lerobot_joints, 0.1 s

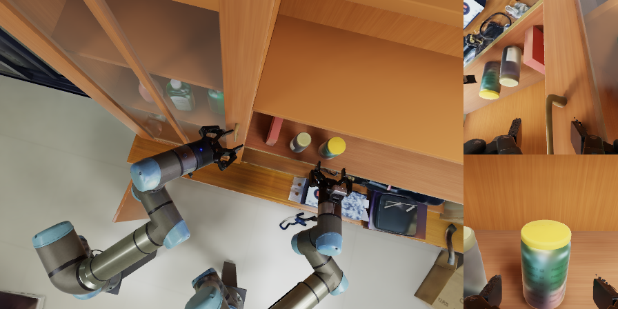R joints 46 -84 98 -162 -53 159, 676 -550 869, 90 -4 -43, -4 -100 0, 87. L joints 44 -67 44 -125 -91 1, 649 -189 1061, 58 -62 -53, 73 68 1, 51. Camera 444 -223 1919, 18 4 -98, 22 -98 0
{"right_j1.pos": 45.8, "right_j2.pos": -84.3, "right_j3.pos": 98.3, "right_j4.pos": -161.7, "right_j5.pos": -52.6, "right_j6.pos": 159.4, "right_grip.pos": 99, "left_j1.pos": 43.8, "left_j2.pos": -67.3, "left_j3.pos": 44.1, "left_j4.pos": -125.2, "left_j5.pos": -91.1, "left_j6.pos": 1.4, "left_grip.pos": 58}

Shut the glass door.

{"right_j1.pos": 45.8, "right_j2.pos": -84.3, "right_j3.pos": 98.3, "right_j4.pos": -161.7, "right_j5.pos": -52.6, "right_j6.pos": 159.4, "right_grip.pos": 100, "left_j1.pos": 43.8, "left_j2.pos": -67.9, "left_j3.pos": 45.0, "left_j4.pos": -125.5, "left_j5.pos": -91.1, "left_j6.pos": 1.4, "left_grip.pos": 58}
